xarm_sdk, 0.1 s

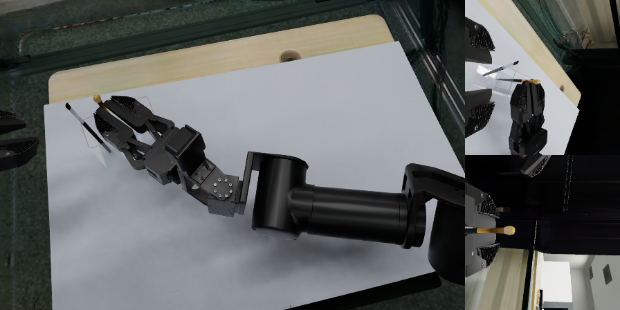R 548 166 136, 76 65 5, 65 -76 1, 7. L 510 288 176, 36 -76 -55, -86 -50 12, 34. Camera 169 34 718, 40 -9 -91, -22 -98 0
right.set_servo_cartesian([547.8, 165.7, 136.1, 13.6, -86.9, -153.4])
right.set_gripper_position(72)
left.set_servo_cartesian([509.6, 287.6, 176.5, 167.4, -55.9, -49.5])
left.set_gripper_position(347)

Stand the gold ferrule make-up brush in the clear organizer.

right.set_servo_cartesian([547.9, 165.5, 135.8, 16.2, -86.9, -156.0])
right.set_gripper_position(0)
left.set_servo_cartesian([509.5, 287.4, 176.4, 167.4, -56.0, -49.6])
left.set_gripper_position(355)
